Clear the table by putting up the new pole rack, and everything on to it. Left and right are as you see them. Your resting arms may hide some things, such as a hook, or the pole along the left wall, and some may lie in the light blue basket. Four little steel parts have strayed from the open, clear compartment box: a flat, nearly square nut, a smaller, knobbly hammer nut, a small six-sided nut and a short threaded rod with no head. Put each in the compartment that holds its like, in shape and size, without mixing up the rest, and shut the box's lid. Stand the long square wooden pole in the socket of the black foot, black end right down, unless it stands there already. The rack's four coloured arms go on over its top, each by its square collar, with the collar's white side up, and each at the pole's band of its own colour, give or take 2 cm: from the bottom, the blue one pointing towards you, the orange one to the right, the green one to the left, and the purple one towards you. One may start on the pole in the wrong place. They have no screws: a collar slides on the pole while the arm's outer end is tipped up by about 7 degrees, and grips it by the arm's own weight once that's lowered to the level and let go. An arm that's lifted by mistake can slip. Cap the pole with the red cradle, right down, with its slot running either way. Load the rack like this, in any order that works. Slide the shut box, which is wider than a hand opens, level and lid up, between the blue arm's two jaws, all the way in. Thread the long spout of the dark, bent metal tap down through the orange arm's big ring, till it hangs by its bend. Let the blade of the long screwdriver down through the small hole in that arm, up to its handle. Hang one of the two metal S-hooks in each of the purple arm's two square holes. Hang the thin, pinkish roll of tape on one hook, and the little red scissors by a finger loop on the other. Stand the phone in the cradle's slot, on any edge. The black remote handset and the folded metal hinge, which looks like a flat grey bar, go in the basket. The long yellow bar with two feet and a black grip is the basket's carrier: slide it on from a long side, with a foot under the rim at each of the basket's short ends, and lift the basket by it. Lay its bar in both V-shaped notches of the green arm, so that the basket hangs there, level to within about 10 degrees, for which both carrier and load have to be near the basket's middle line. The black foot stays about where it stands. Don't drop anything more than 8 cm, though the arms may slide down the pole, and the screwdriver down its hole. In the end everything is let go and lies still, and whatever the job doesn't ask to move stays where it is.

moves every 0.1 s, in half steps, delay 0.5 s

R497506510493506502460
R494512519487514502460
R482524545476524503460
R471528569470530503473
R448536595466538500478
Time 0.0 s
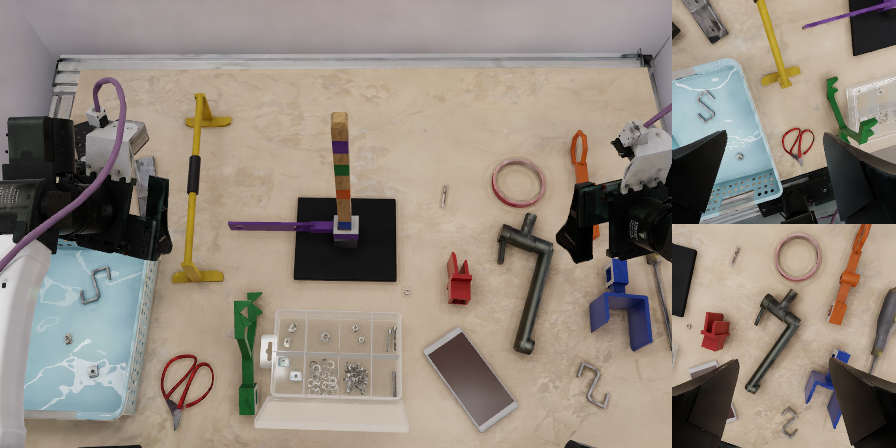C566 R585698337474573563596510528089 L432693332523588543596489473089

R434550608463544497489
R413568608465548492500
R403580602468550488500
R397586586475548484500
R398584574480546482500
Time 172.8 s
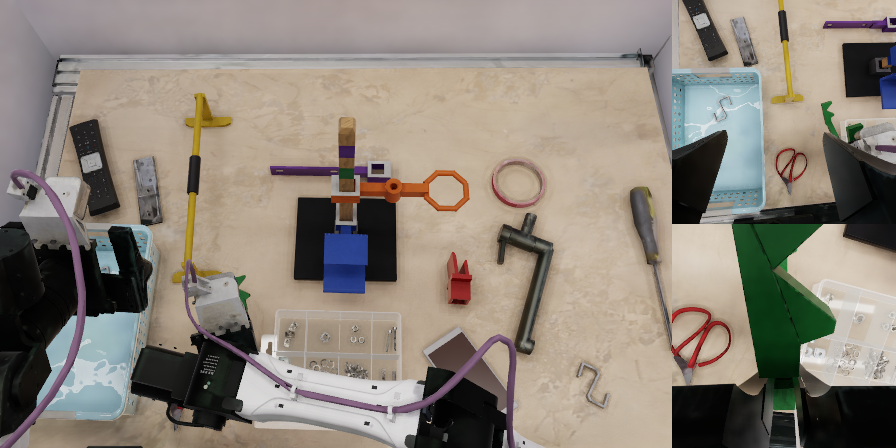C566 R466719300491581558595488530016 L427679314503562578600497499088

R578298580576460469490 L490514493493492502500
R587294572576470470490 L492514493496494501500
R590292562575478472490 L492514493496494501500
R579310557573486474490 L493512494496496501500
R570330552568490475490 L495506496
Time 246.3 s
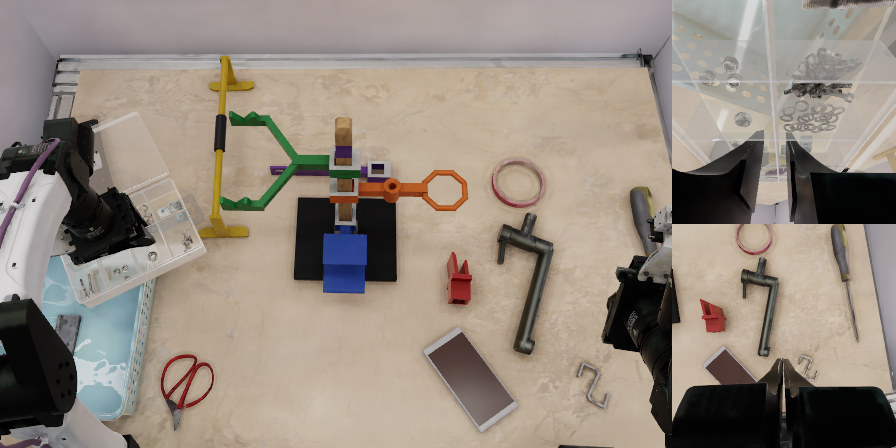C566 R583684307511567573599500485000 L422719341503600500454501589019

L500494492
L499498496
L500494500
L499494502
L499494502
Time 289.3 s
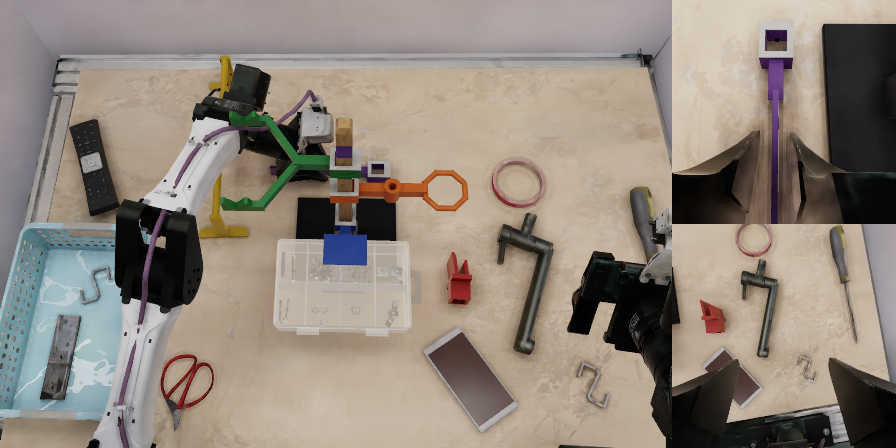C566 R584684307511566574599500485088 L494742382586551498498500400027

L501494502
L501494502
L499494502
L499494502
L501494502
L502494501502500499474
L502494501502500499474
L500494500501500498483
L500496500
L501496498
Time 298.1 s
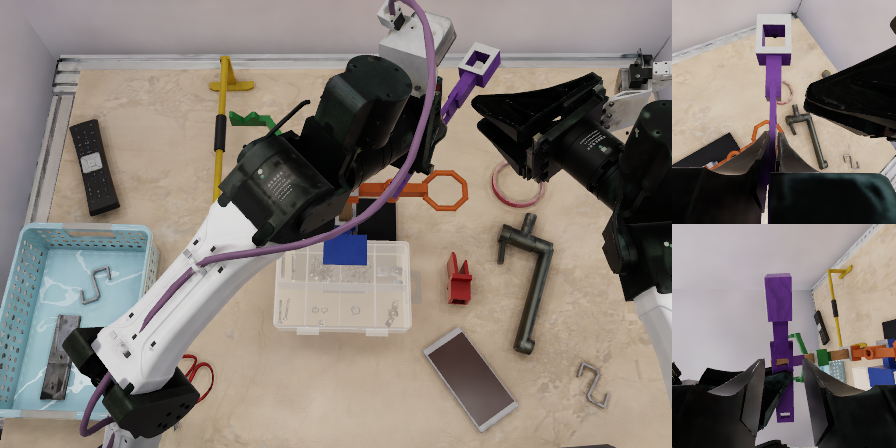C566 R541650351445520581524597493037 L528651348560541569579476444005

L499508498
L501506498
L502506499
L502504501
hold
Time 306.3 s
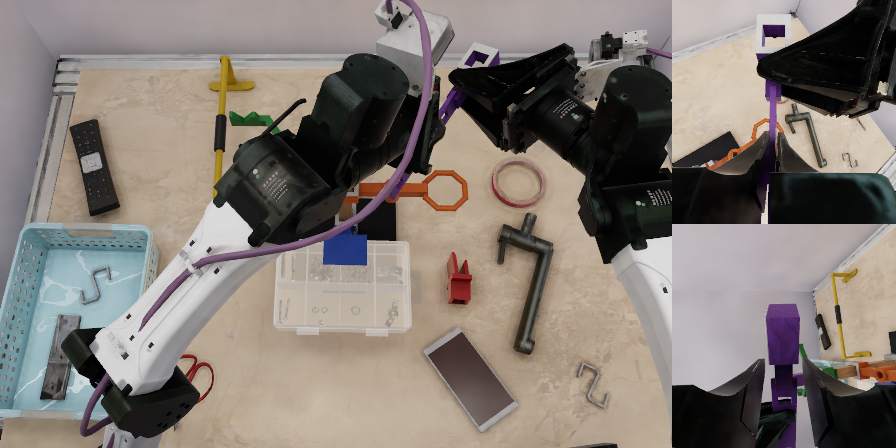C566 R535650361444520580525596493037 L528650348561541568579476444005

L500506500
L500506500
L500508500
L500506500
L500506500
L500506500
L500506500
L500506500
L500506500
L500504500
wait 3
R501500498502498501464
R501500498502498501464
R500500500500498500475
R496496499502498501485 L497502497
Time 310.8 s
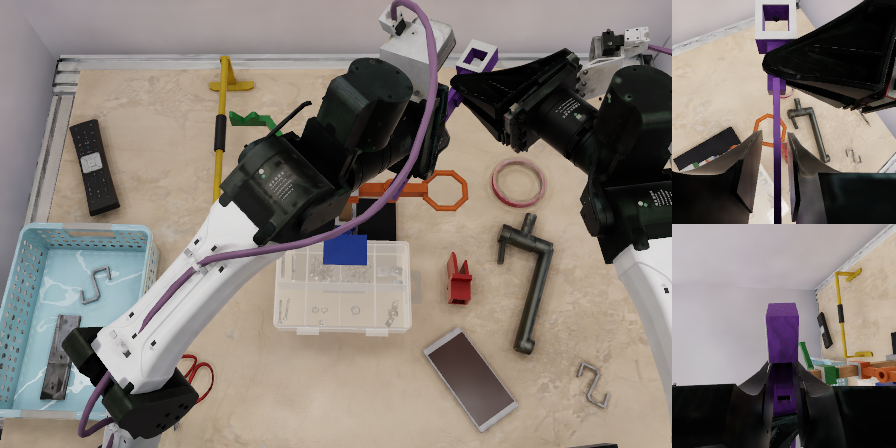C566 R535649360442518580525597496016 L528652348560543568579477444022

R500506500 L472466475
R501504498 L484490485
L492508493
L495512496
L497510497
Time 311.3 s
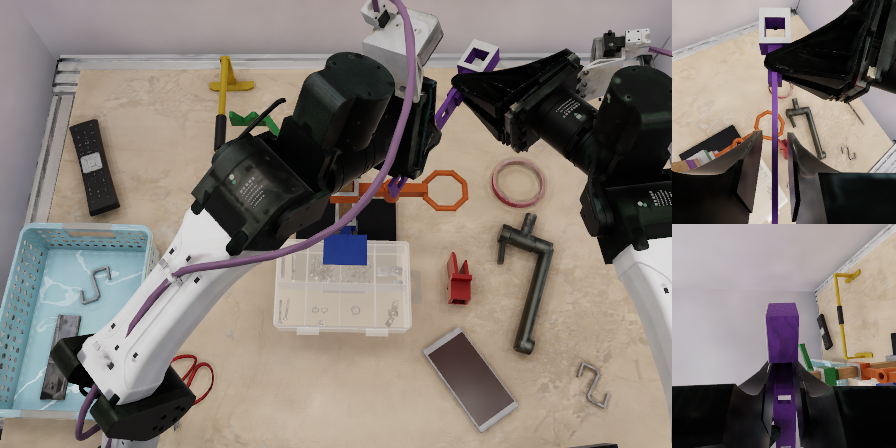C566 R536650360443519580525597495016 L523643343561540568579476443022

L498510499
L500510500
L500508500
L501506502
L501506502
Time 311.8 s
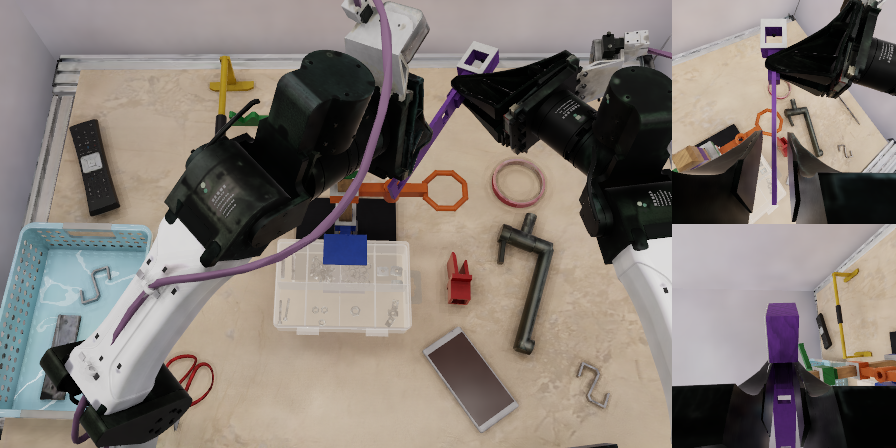C566 R536650360443520580525597494016 L521640341561540568579476443022

L501504502
L501504502
L501504502
L501504502
L501504502
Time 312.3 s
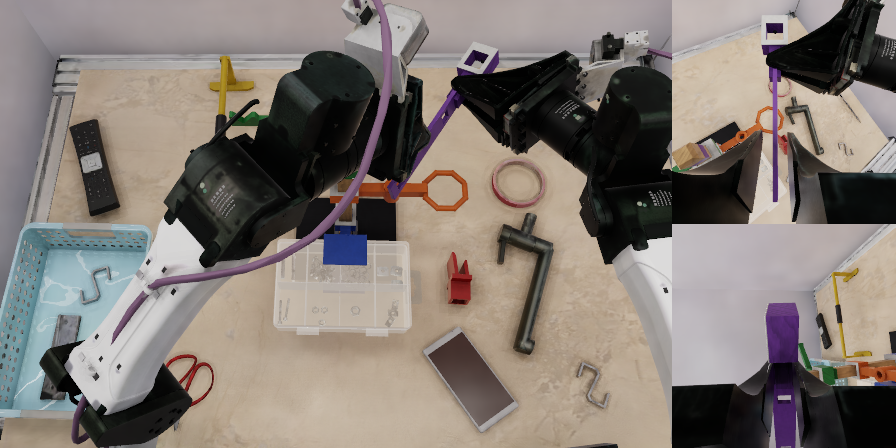C566 R536650360443520580525597494016 L520641341561541568579477444022

L501504502
L503504503
L503504503
L498494501504506499540
L491484502506512500540
L469466499515522500540
L448434491524530497529
R490496491499496502490 L410416486538540499524
R480490482498492506490 L387400474548550500513
R462478459497482511490 L373426470551558505500
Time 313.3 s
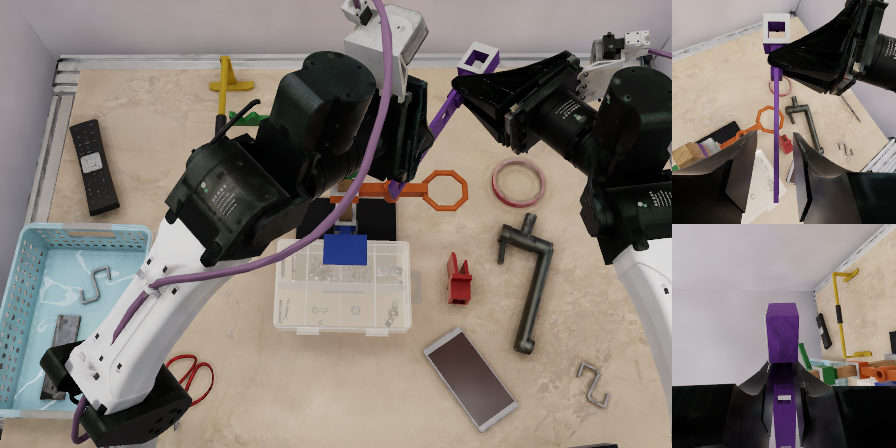C566 R536650360443520580525597494016 L521643341560543568580477444060

R446468438495474517490 L373460472549564511500
R425460415493462523490 L399512480535556515500
R408456402490452526490 L428544489522550517500
R405464413490450526490 L462548493511540512500
R409474433491452524490 L480538492507530506500
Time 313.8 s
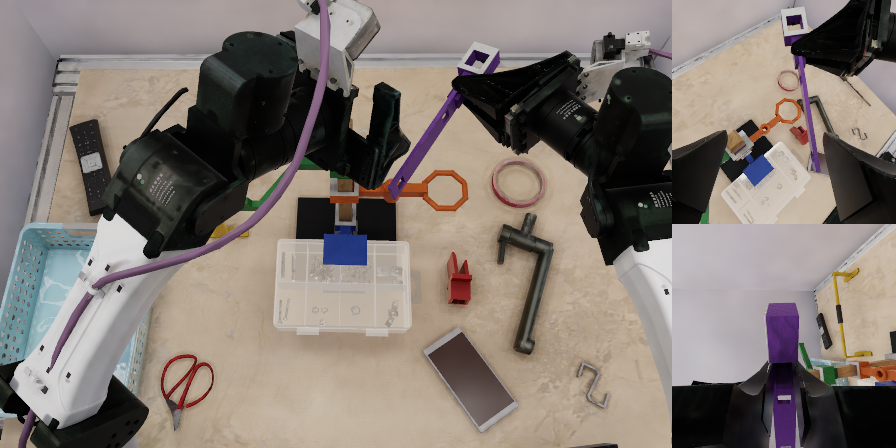C566 R536649360443519580524597494016 L502635342569536563570486430088

R419486457492458520490 L494514486508524502500
R426494474492464519490 L498494485509518498500
R432504490492468514490 L501480484511514497500
R437514502490470512490 L503480484509512497500
R439518507491472510490 L500480485507510496500
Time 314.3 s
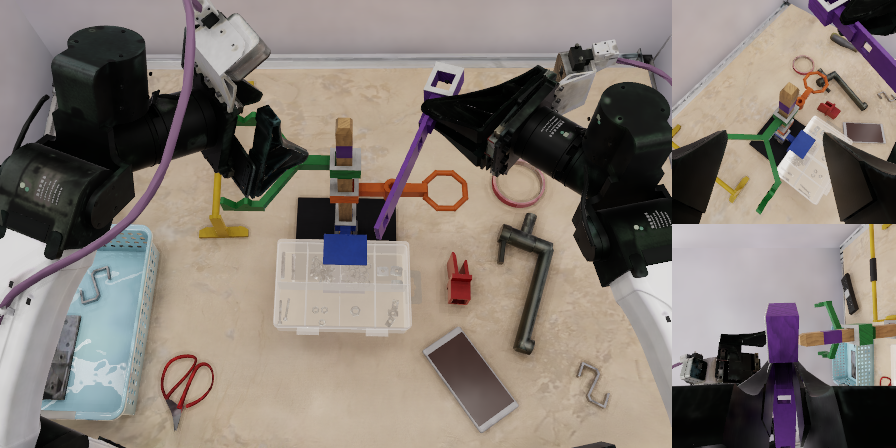C566 R522642345424513564512599495016 L484643343577537552556498417088

R444512506495474511490 L500484487507508498500
R444504504497474511490 L499488489505506497500
R445502502498476512490 L500490494504504499500
R449504503497478510490 L501494496
R451506504498480508490
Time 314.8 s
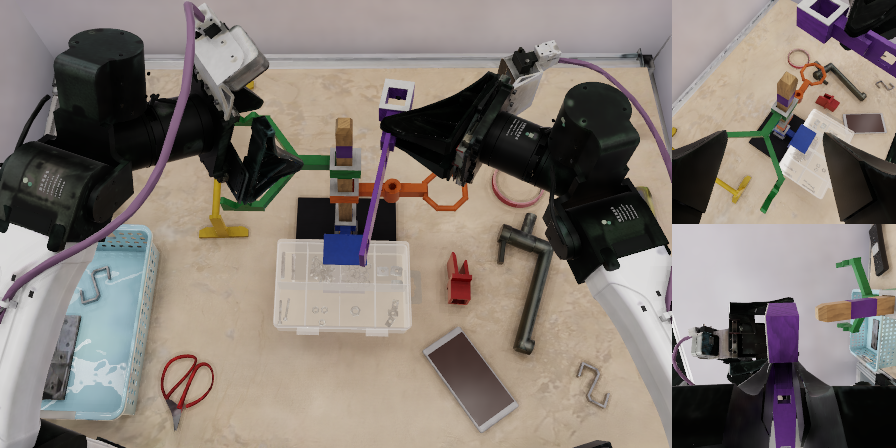C566 R512643341414509549505599491016 L484644342579537548552499415088

R463500504500484506490 L501504502
R474494503503488505490 L501504504
R483486501505492506490 L499504504
R485484502505494504490 L499504504
R485486502503494503490 L501504504
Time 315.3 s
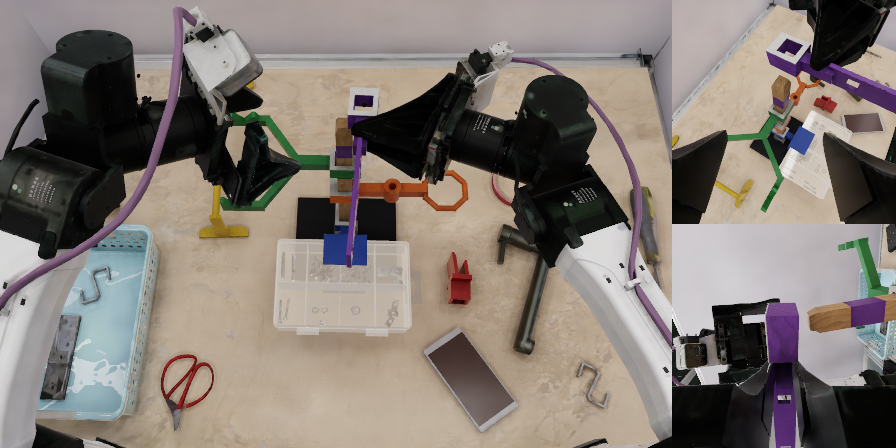C566 R504647342408507539502599486016 L484642340581535547550501413088

R485488502503494503490 L501504504
R487492502503494503490 L501504504
R491500502 L499504504
R495504503 L499502502
L499502502
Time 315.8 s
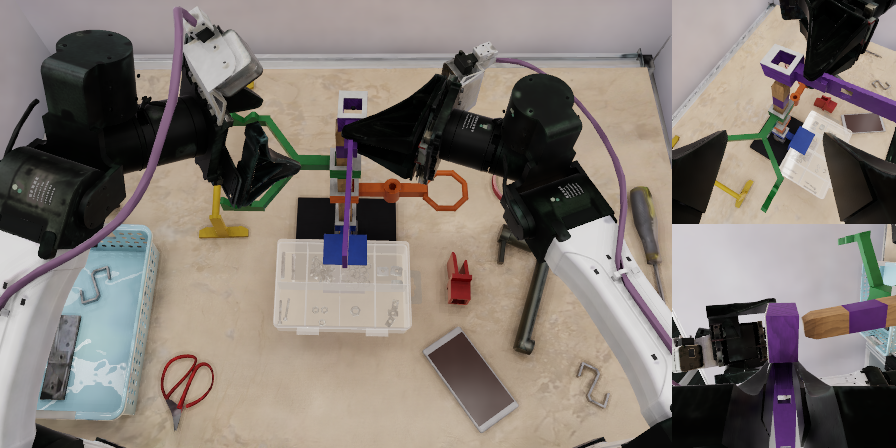C566 R502647342407506537501599486016 L484642340581535547550501413088

L499502502
L499502502
L499502502
hold
hold
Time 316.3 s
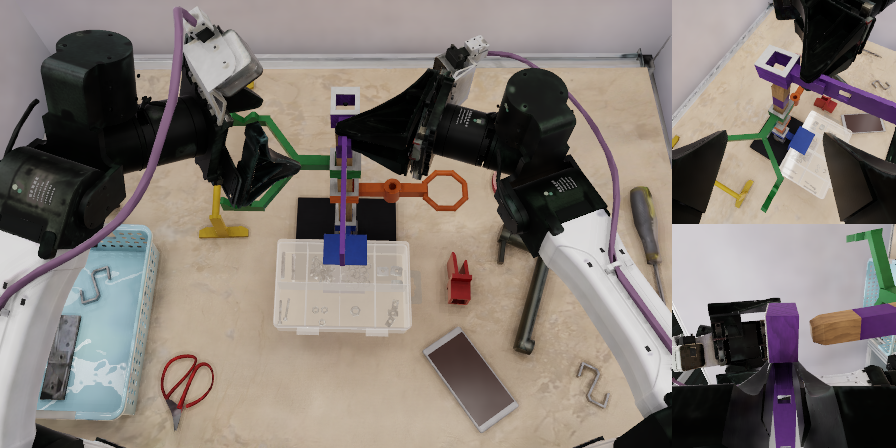C566 R501646343406505534500599487016 L484642340581535547550501413088

R499506498
R497512495
R497512495
R501514498
R502516499
R502518499
R502518499494502498490
R502518499494502498490
R502516499
R502506499
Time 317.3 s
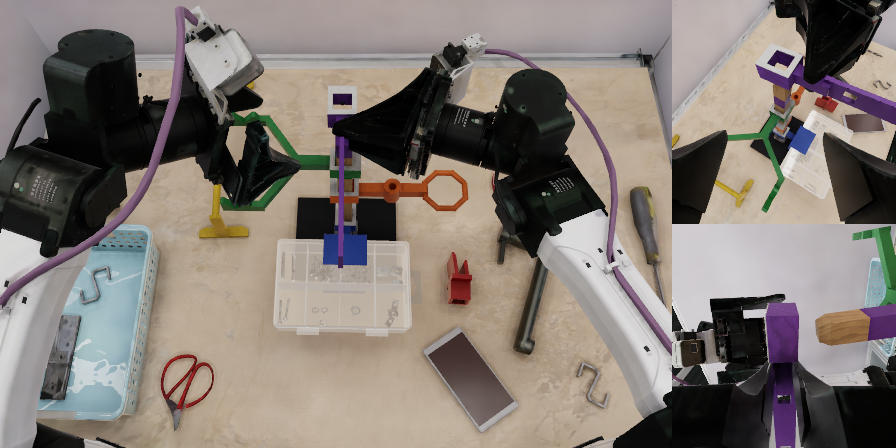C566 R500645342406503534500599489016 L484642341581535547550501413088

R503498497
R503494497
R503494497
R503494497
R503494497
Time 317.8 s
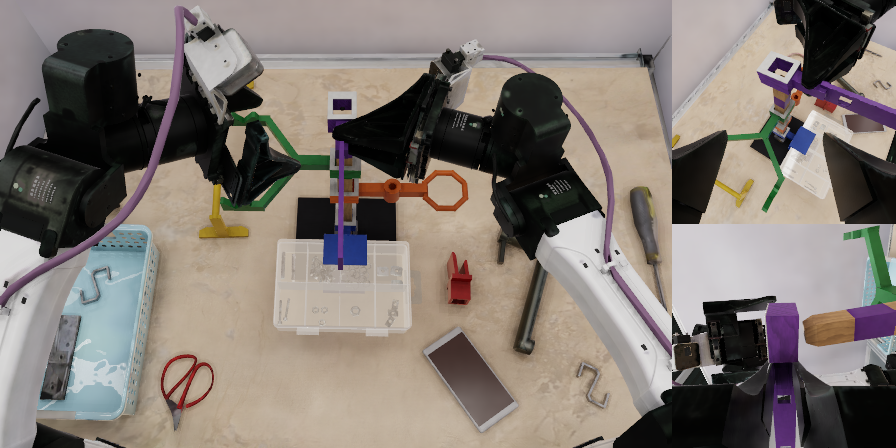C566 R500648342406505534501599487016 L484642341581535547550501413088

R503494497
R502496499
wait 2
R499504502
R499504502
R501510504
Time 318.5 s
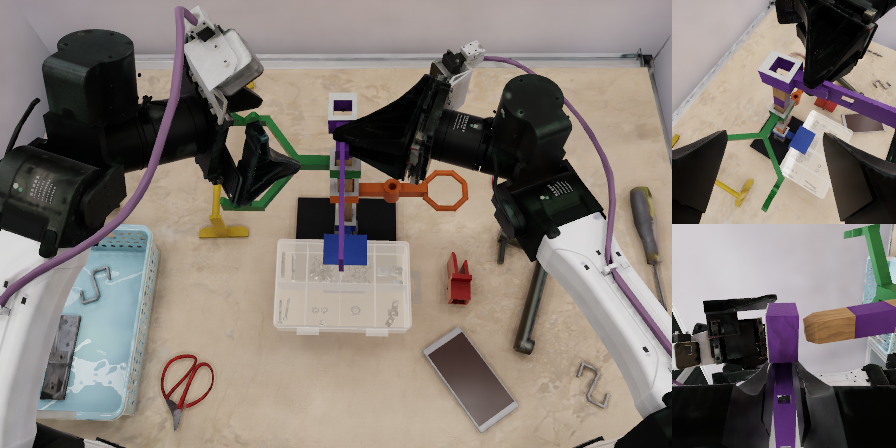C566 R500647341406504534500599487016 L483642340581535547550501413088

R501518504501500498490
R501522504
R499524504
R499522504
R499524504506500500490
R499526504
R498528501
R499528502506498500490
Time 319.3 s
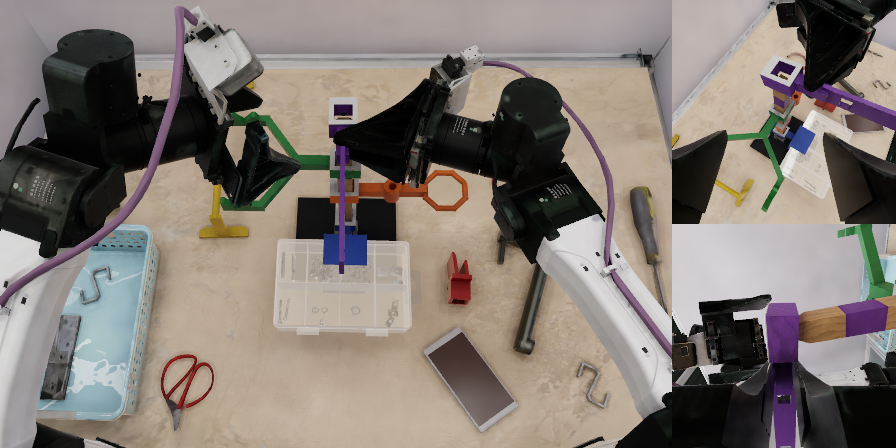C566 R500650341406506534501599485016 L483642340581535547550501413088

R499528504507498498490
R499528504509498498490
R497530503509498498490
R497536503509498498490
R497536503509498498490
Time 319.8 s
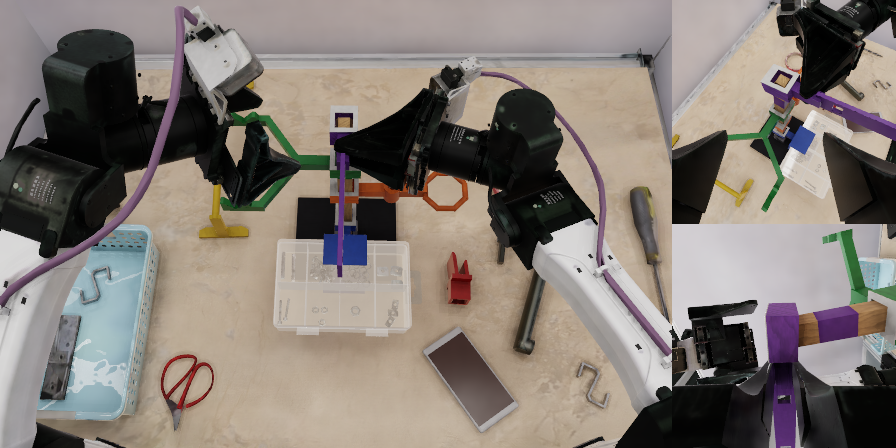C566 R500655342406507535501599485016 L483642340581535547550501413088

R497534503507498498490
R496534505507496498490
R496528505
R496526505
R494524505
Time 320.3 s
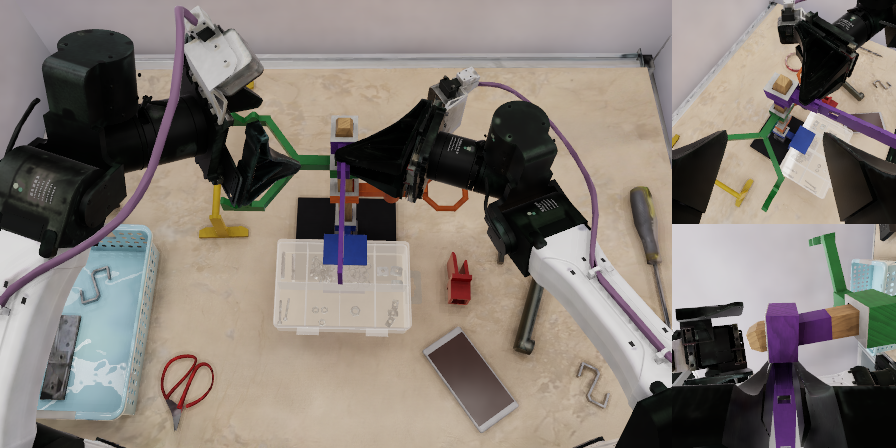C566 R500660342407506535501599486016 L483642340581535547550501413088

R494524505
R494524505
R494524505
R495522503
R496518501
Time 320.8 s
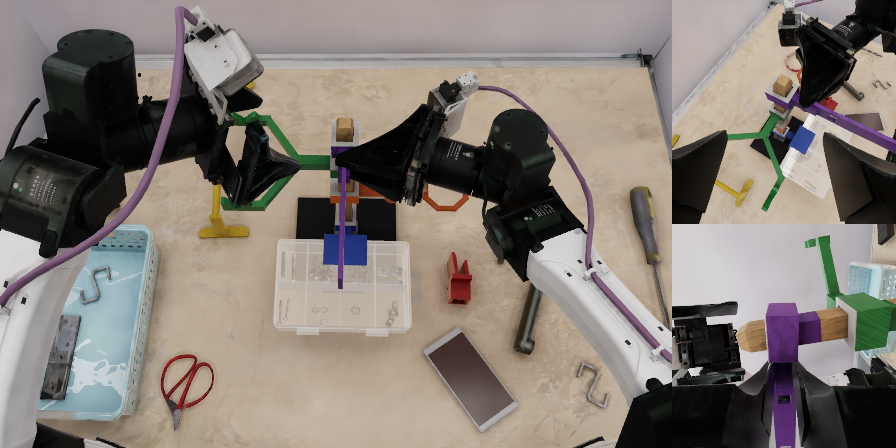C566 R501661342407505535501599488016 L483642340581535547550501413088

R498512499
R498504499
hold
hold
R500500500504500501490
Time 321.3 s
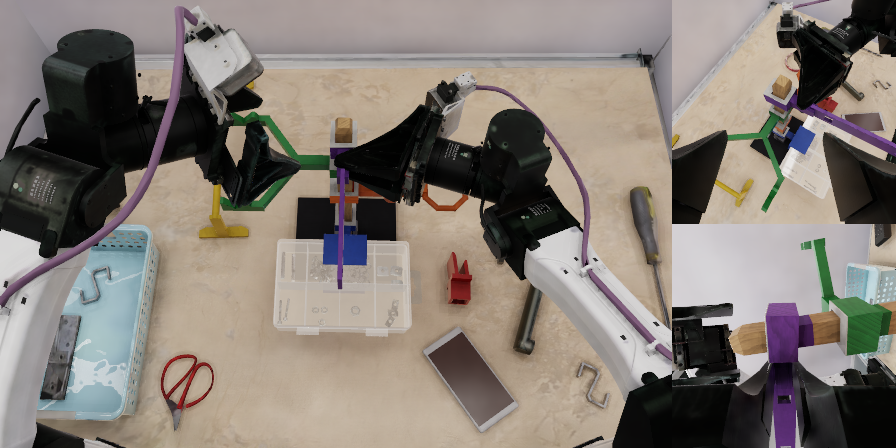C566 R500664342406506534502599489016 L483642340581535547550501413088

R500498500508500502490
R500500500512500502490
R500500500514500502490
R500500500516502501490
R500500500516502501490
R500502500515502500490
R500500500512502502490
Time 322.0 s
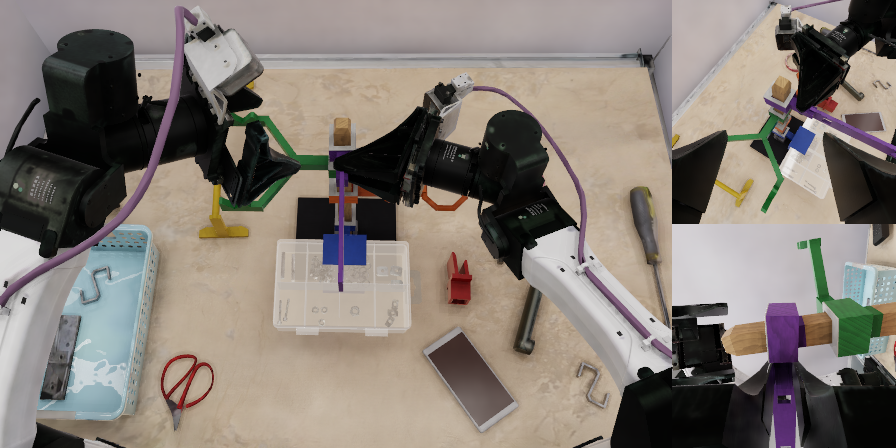C566 R500665342406505534502600491016 L483642340581535547550501413088

R501498502510502501490
R501498502506502502490
R501496502
R499496502
R500496500
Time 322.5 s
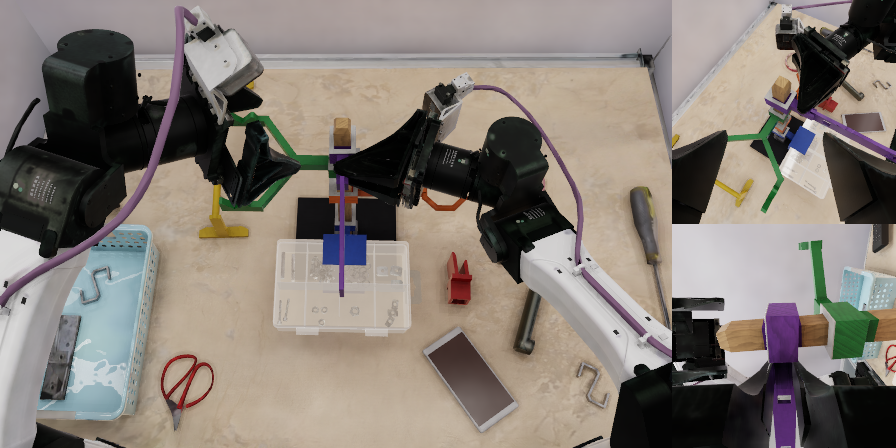C566 R500666342406503534502600498016 L483642340581535547550501413088

R501496502
R501496502
R501496502
R500496500
R499496502
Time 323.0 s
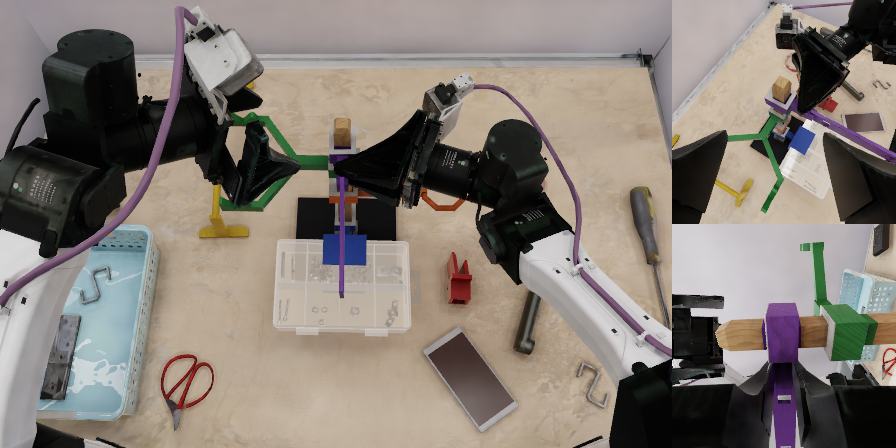C566 R500666342406502534502600500016 L483642340581535547550501413088

R499496502
R501496502
R502496501
R502496501502500501519
R500496500502500501519
R500496500502500501518
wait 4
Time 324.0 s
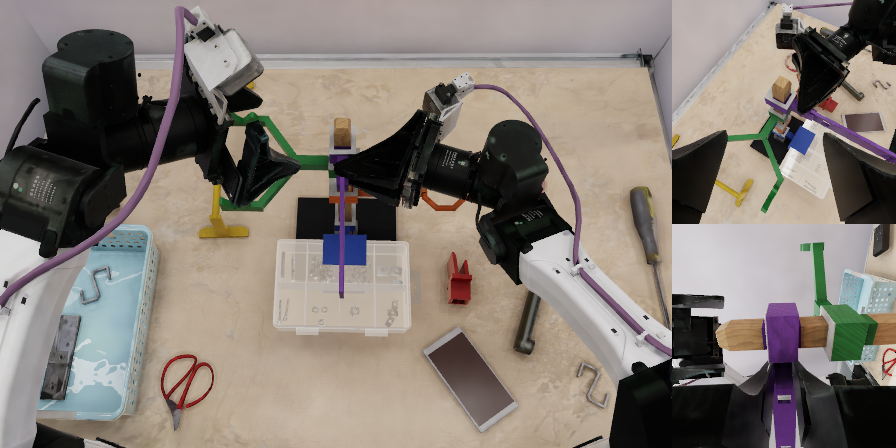C566 R500666342406501534501600501032 L483642340581535547550501413088

R511500497
R523502494498496499500
R546502493
R569500493
R569496492500500500500
R560486489
R532482483
R516484482
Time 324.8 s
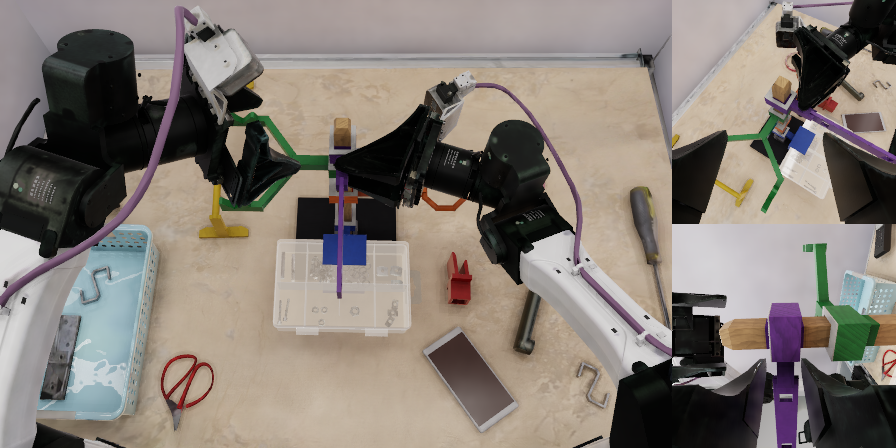C566 R502666342406501534501600501034 L483642340581535547550501413088

R507488483
R505490485
R504490487
R505490489
R504490495
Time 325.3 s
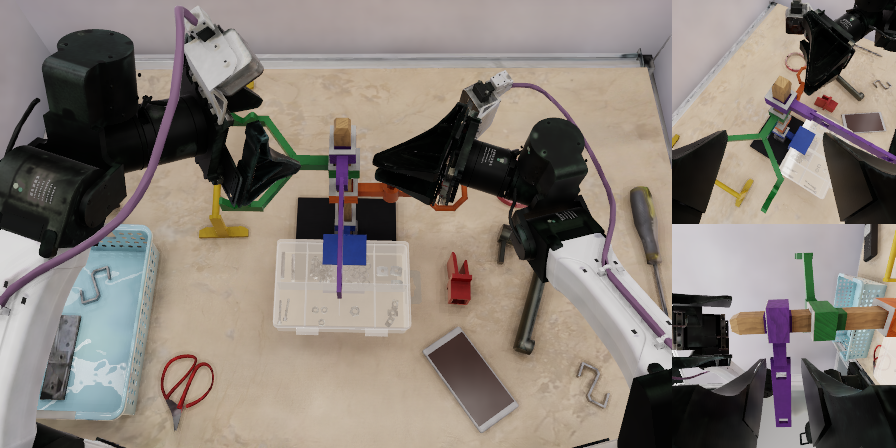C566 R512667344406501535502600500034 L483642340581535547550501413088

R502494499
hold
hold
hold
R513504506500510494500 L502484507505494497464
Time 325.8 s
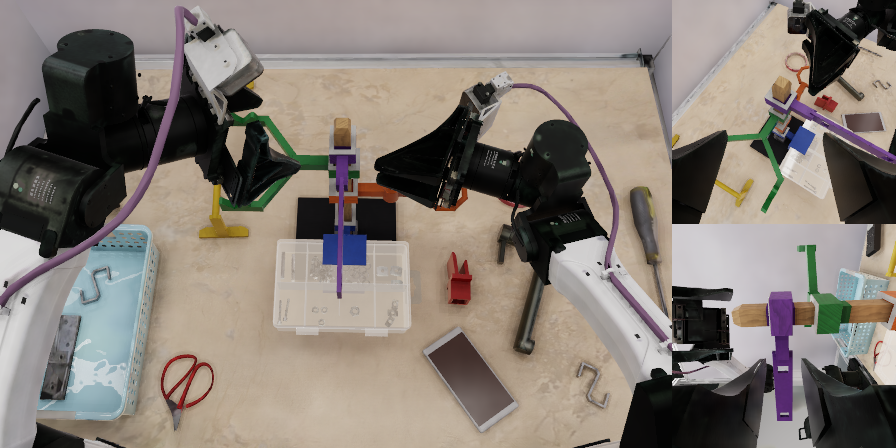C566 R512666342406501534501600502034 L483642340581535547550501413088

R524504509501518490500 L504466516510486495464
R555502504504534480500 L507430517521474485473
R579500501509546471500 L511396520532466478500
R616508481513562456500 L511350505541458462500
R639520467515570444500 L502308492547450449500
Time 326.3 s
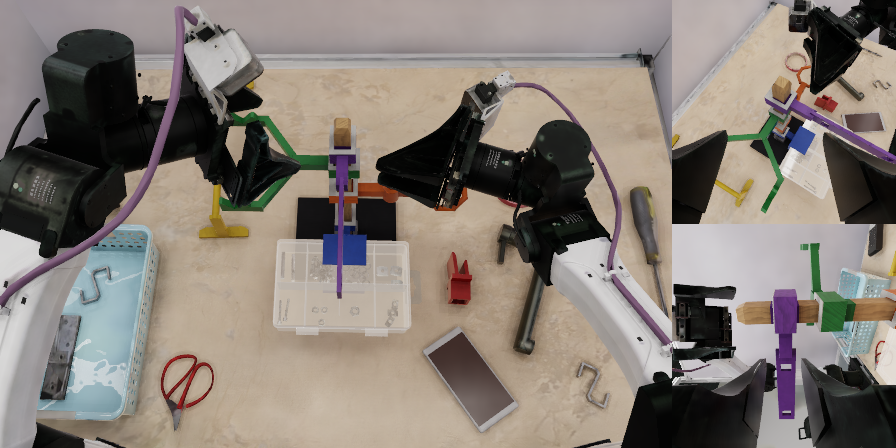C566 R512665342406501534501600501034 L483642340581535547550501413080

R655554442508574431500 L496280478545444428500
R660582425500574423500 L492266471541442412500
R665610422488570413500 L533332495520448414500
R670626421479568408500 L572400524501454421500
R675630431472566404500 L606500557482466449500
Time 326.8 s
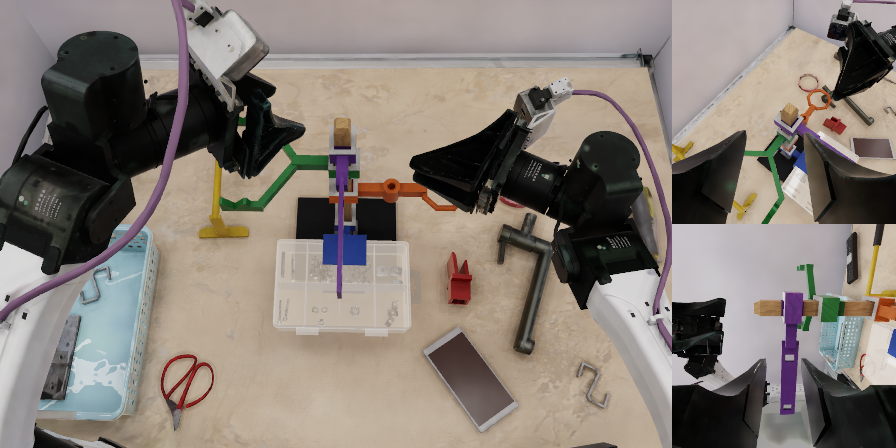C566 R528659338418508557516598509034 L488629342575520563563505423053

R679626433467564402500 L625580583468474474500
R680614437458558402500 L625630585463476491500
R684600438454554403500 L618634567467480498500
R673580431445544406500 L611622540474482496500
R665562422438538413500 L611616525478484498500
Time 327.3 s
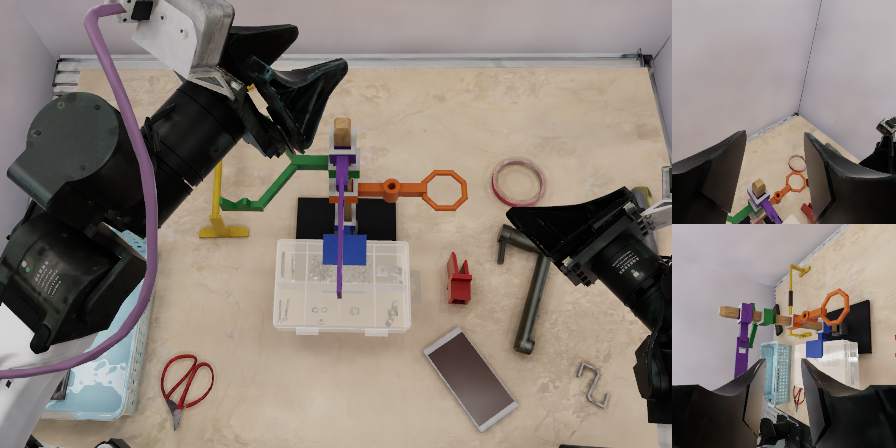C566 R558666322461529588559581499034 L501600336561481577576484436053

R639542420438528427500 L610622516480482498500
R617530422441524439500 L611636512479482502500
R583522439452516457500 L606642501480482504500
R558512453463510470500 L602642493482482505500
R536506471474506482500 L593638482486480504500
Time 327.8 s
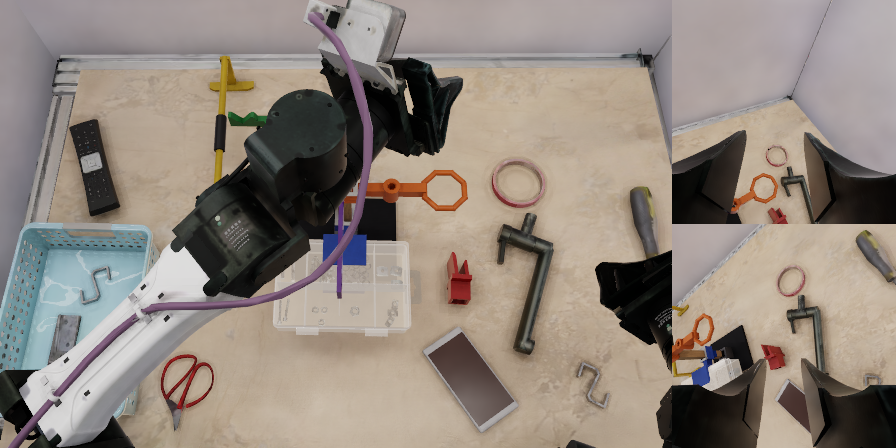C566 R589680310515553583584538461034 L527628347555501583580473447053

R524500482483504489500 L589636474489480503500
R513500491487500494500 L577640465490478505500
R510500495489500495500 L569648458492478506500
R509500497491500495500 L544660451493472510500
R509498497490500497500 L525672445492468514500
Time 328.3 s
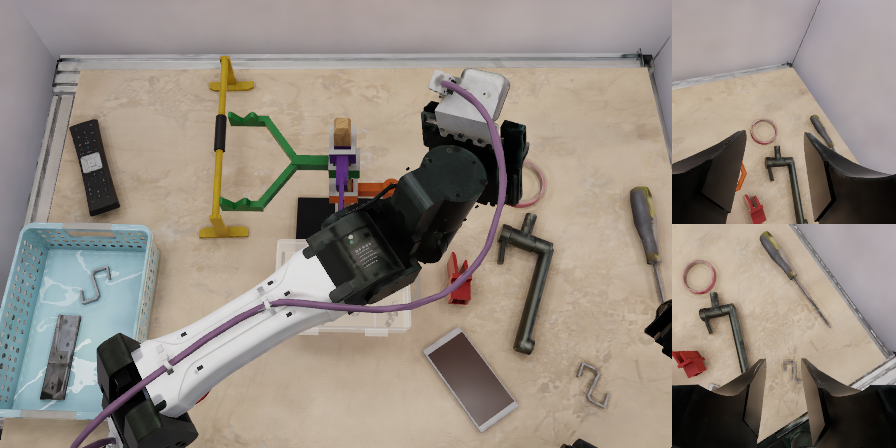C566 R604683301539564567584506446034 L550659345551518584585473455053

R507500498492500498500 L489686440491462522500
R504500499 L466694438493458525500
R503502497 L431686438495454530500
L410674439499452531500
L396642450503456532500
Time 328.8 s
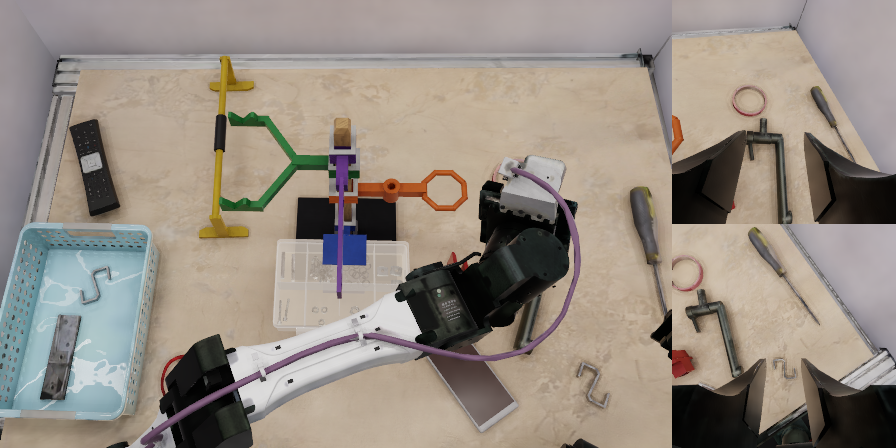C566 R605684300540565565584502446034 L564686333543528586590477463053

L393616460507462531500
L406584474508470528500
L420562482510478524500
L440538492509484519500
L453526496510488516500
